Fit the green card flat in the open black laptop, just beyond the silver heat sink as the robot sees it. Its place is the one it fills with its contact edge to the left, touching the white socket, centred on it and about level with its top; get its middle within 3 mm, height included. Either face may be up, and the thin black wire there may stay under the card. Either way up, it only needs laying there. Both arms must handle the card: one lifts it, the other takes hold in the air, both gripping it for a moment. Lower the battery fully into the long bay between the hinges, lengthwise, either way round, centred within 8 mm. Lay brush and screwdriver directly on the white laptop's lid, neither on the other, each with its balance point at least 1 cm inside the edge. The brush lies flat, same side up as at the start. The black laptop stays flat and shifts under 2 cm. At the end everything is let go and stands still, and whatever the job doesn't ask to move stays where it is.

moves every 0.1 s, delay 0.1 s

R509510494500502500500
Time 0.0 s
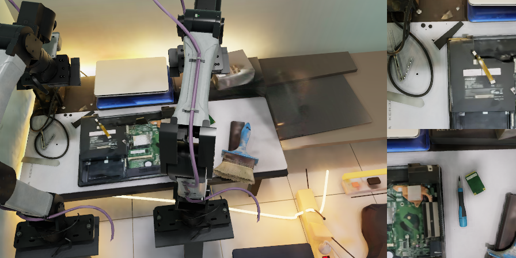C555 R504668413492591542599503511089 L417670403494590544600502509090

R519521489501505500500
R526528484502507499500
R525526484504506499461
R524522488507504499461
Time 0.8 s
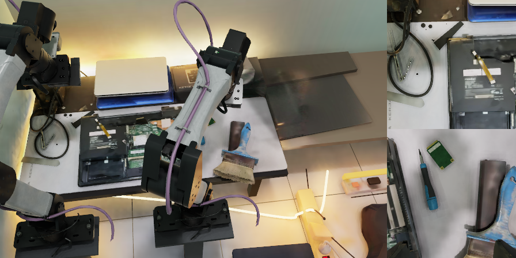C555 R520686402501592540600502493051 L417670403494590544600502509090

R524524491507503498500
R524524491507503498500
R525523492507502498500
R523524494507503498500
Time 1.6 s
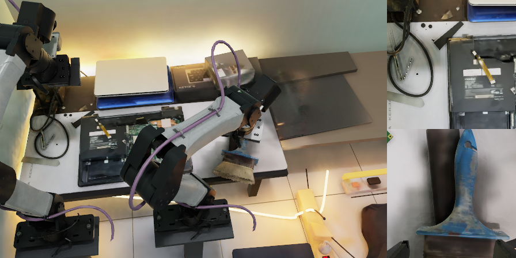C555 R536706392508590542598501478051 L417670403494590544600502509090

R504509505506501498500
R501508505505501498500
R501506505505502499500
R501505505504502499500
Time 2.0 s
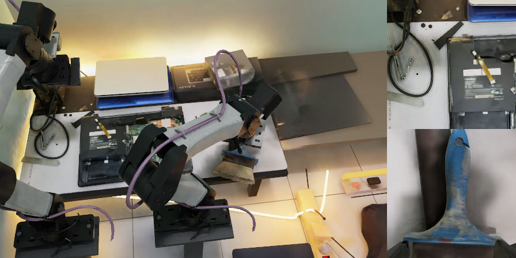C555 R537711392510589544597500477051 L417670403494590544600502509090

R501505504504503499500
R501505503504503499500
R501505502503503499500
R501502502503503499500
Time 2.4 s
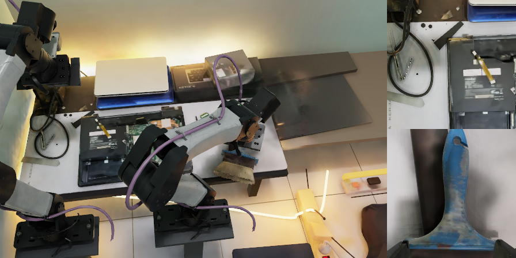C555 R537713392511589545597500475051 L417670403494590544600502509090

R501499503503502499500
R501498502
R500498502
R499499501
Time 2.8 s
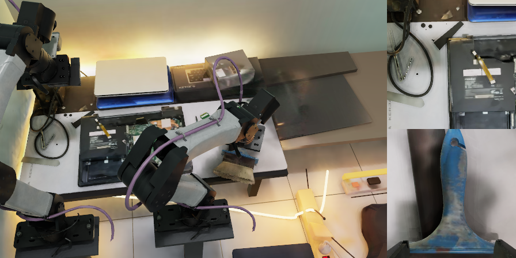C555 R538713392512588546597500474051 L417670403494590544600502509090

R499499501
hold
hold
hold
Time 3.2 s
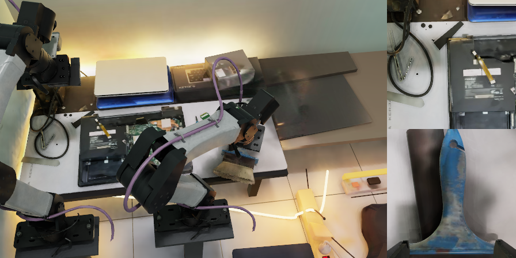C555 R538713392513588546596500473051 L417670403494590544600502509090

hold
R502513506
R505525511
R505525511
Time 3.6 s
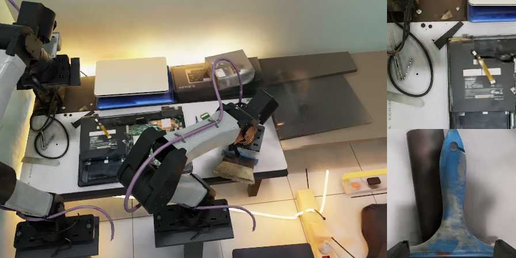C555 R538715393513587547596500473051 L417670403494590544600502509090

R507524513
R510518514
R510518514
R509517511
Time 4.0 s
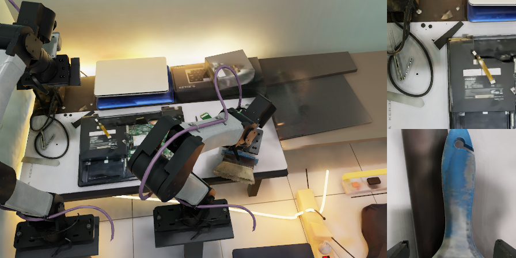C555 R538723396511588546597502474051 L417670403494590544600502509090

R508513510
R508510509
R506510507
R505508505
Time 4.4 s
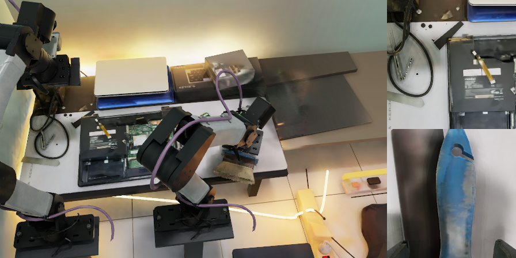C555 R539727399512587547596501474051 L417670403494590544600502509090

R504509503
R504509503
R503511503
R502509502
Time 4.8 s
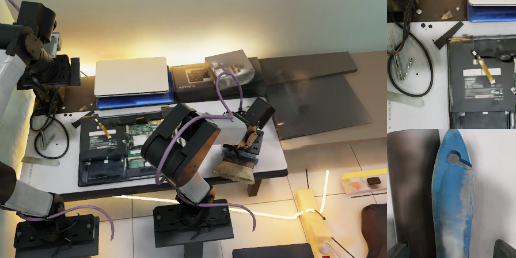C555 R540729400512587548596501473051 L417670403494590544600502509090

R502506501
R502504500
R502504500
R501504499
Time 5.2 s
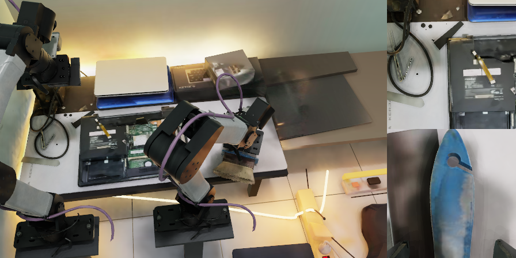C555 R541730401513587548596500473051 L417670403494590544600502509090

R500502499
hold
hold
hold
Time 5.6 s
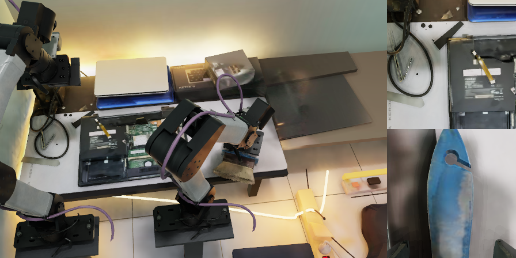C555 R541731401513587547596500473051 L417670403494590544600502509090

R500500500499500501460
R500500500499500501460
R500500500499500501468
R500500500500500501470
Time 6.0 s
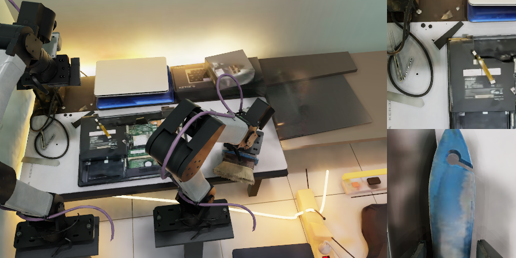C555 R541731400513587547596500473030 L417670403494590544600502509090

R500500500500500500470
R500500500500500500470
R500487500
R500475500
R500458501500497500490
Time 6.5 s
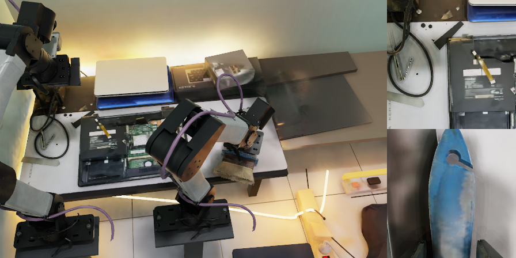C555 R540731400512588545596501473030 L417670403494590544600502509090

R502445502502494499490
R488453509502489499490
R471469514500484500490
R465486513499484502490
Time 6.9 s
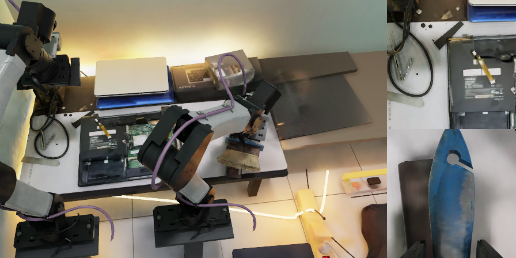C555 R541716403512587547597499478030 L417670403494590544600502509090

R463492517499484502490
R467491522501486500490
R465491529503485499490
R477493522503491499490
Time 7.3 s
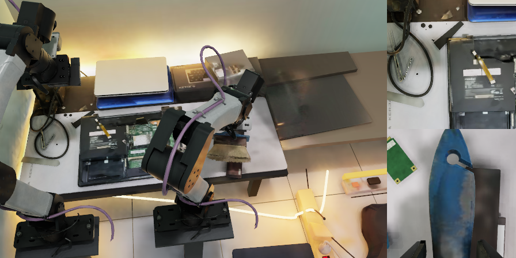C555 R528715409500589546600501497030 L417670403494590544600502509090

R480494522503492499490
R479492526504492498490
R472491533505489498490
R480490528505492498490
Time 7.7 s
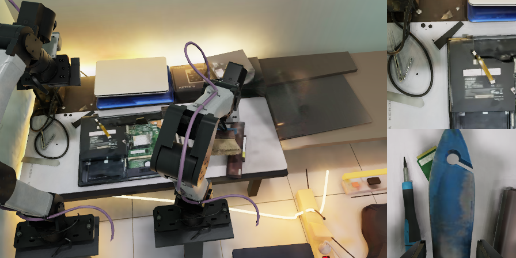C555 R518716414493590544600503509030 L417670403494590544600502509090

R481490529505493498490
R478490530505492498490
R471490535506489498490
R478491528506491499490
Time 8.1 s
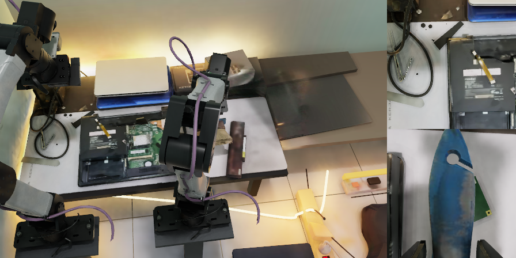C555 R507716423488590542597503523030 L417670403494590544600502509090

R479491528506492499490
R476490530505491499490
R468490535505488500490
R476490529506491500490
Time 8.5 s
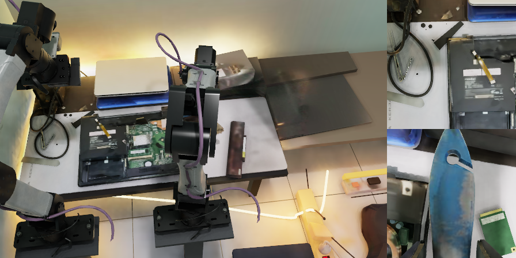C555 R500716429484590541595502532030 L417670403494590544600502509090

R477491527506491500490
R473492527505489500490
R465491533505486500490
R473491527505489501490
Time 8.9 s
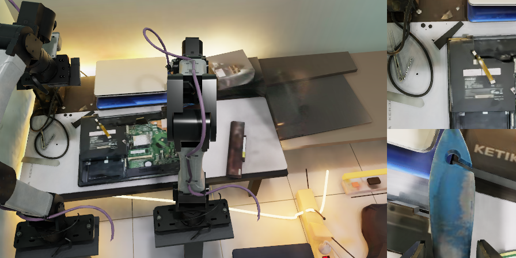C555 R491716436480590540591502541030 L417670403494590544600502509090

R473492525504489501490
R471492526504488501490
R463493531504485501490
R470493522503487501490
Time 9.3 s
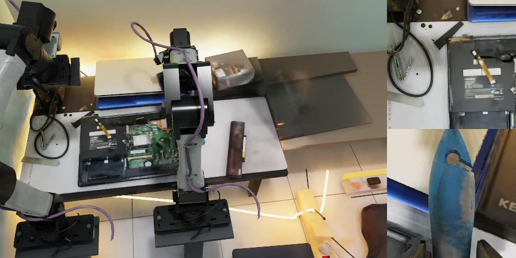C555 R482716445476589539586501551030 L417670403494590544600502509090

R471494520502487502490
R470494520502487501490
R463494526502485501490
R469495519502487502490
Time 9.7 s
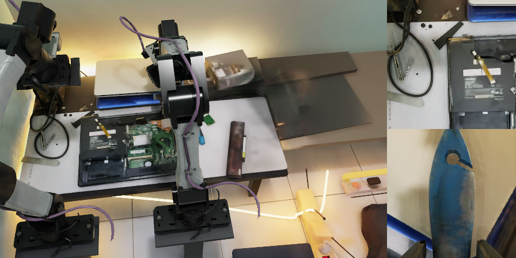C555 R471715453471589536578500562030 L417670403494590544600502509090

R470495518501487502490
R470496519501486502490
R464495525501484501490
R469496517501486502490
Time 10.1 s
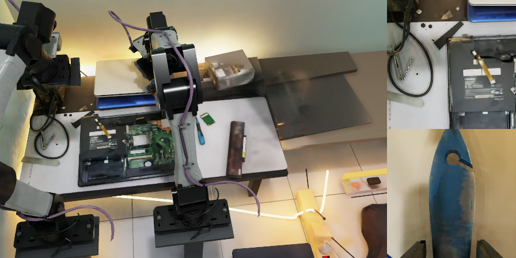C555 R462715461467588533571500571030 L417670403494590544600502509090

R469497514500486502490
R472498513499486501490
R471497517500486501490
R472499513500487501490
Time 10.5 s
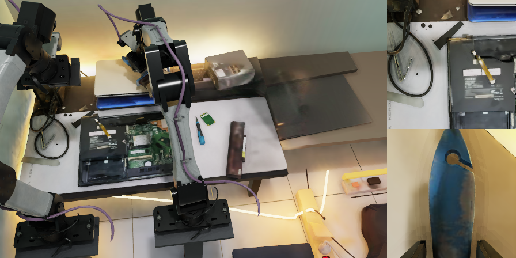C555 R454715467464588530563500578030 L417670403494590544600502509090

R481499503499490501490
R488504500499490502490
R493508499499489502490
R493510501500488502490
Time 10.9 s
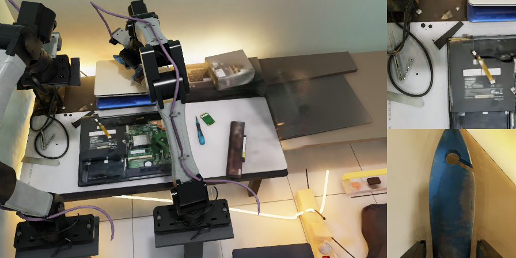C555 R448716470461588526556500583030 L417670403494590544600502509090

R494509502500489502490
R494506502501490502490
R495502502501492502490
R495501501501494503490
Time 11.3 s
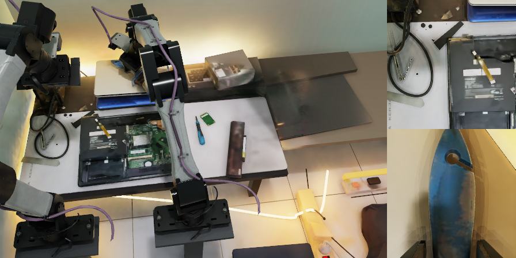C555 R447721470460589521548501587030 L417670403494590544600502509090

R497503501501495503490
R497504501501496503490
R497504501501497502490
R497503501501498502490
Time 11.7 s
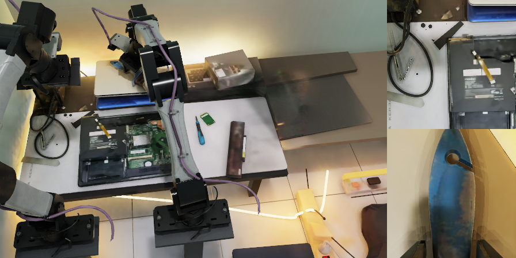C555 R446721470459589521546501589030 L417670403494590544600502509090

R498503501501498502490
R499503501
R499503500
R498503499
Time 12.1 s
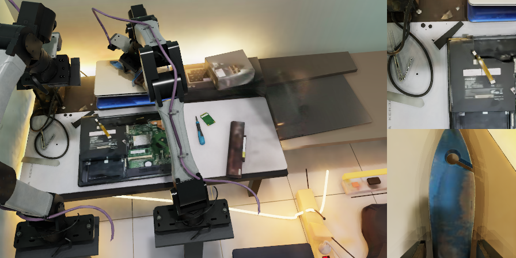C555 R446722470458588521545500589030 L417670403494590544600502509090

R498501499
hold
hold
hold
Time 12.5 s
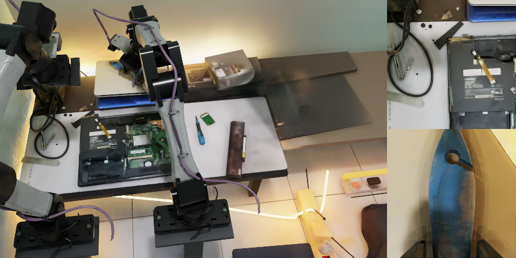C555 R446722470457588521544501590030 L417670403494590544600502509090

hold
hold
hold
R501501501500500500521
R501501501500500500521
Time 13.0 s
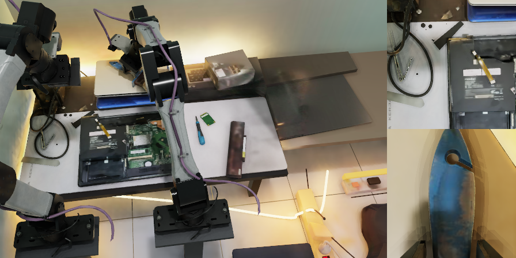C555 R446722470457588520544501590030 L417670403494590544600502509090

R501500501500500500519
hold
hold
hold
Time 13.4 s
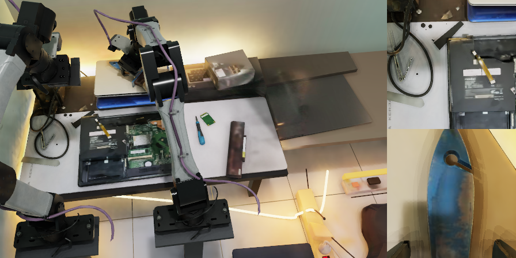C555 R445722471456588521544500590049 L417670403494590544600502509090

R500487499
R500475499
R500464500
R500460499
R510470487497504499500
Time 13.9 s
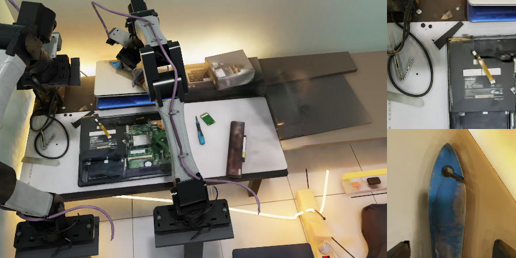C555 R445714472456587523544499590049 L417670403494590544600502509090

R520481476496507499500
R529492465495511498500
R535484467499514499500
R537475476505516500500
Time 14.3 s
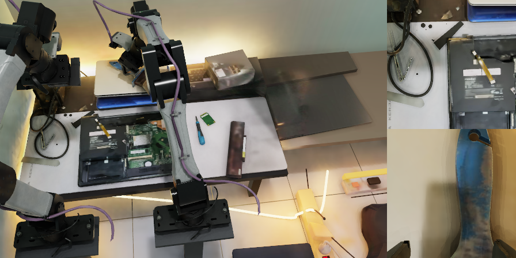C555 R451716460459590515549508587049 L417670403494590544600502509090

R525473492508512500500
R525479492508513499487
R527485489507513499487
R534491476504515498493
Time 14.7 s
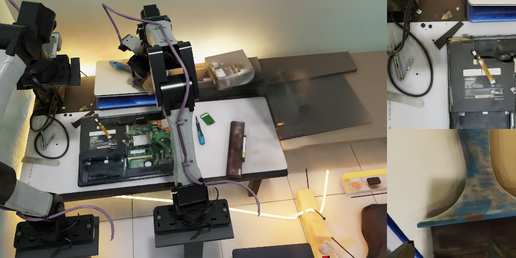C555 R458713455461590521557506582041 L417670403494590544600502509090

R528485487505513499500
R527482490507513499500
R528484488507514499500
R535490477504515498500
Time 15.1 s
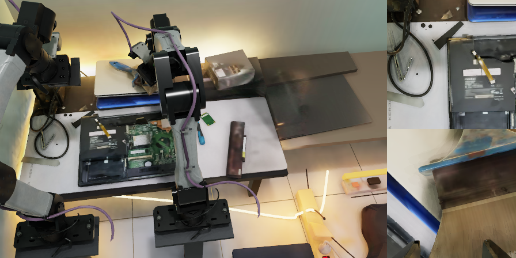C555 R467713447464590524566506575037 L417670403494590544600502509090

R527488486505512498500
R527487487505513498500
R528490484505513498500
R535493475504515498500
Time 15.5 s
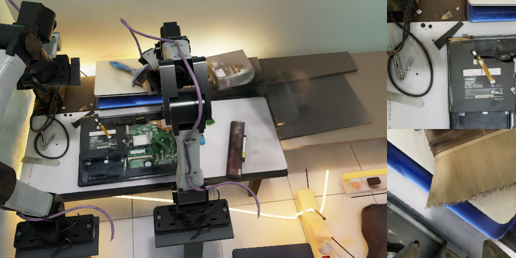C555 R475713440467590528573506568037 L417670403494590544600502509090

R528491484504513497500
R527490486505513497500
R529491484504513497500
R535495473503515498500
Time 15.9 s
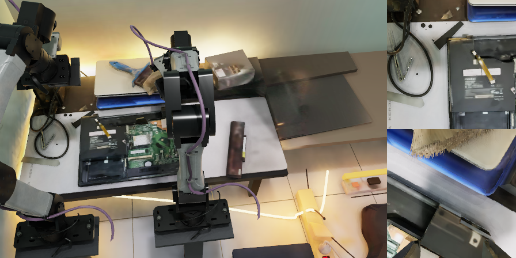C555 R484714431472591531581505558037 L417670403494590544600502509090

R529493482503512498500
R527493482503512497500
R529495480502512497500
R535499470501515497500
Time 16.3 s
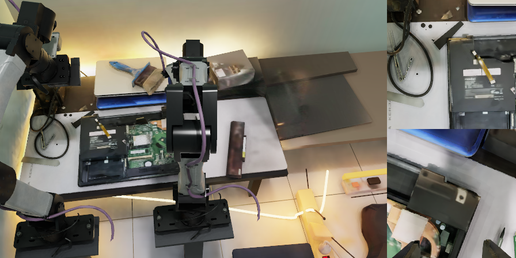C555 R491714425476591535587504550037 L417670403494590544600502509090

R528496478502512497500
R524497480501511497500
R522499482500511497500
R523502478500511497500
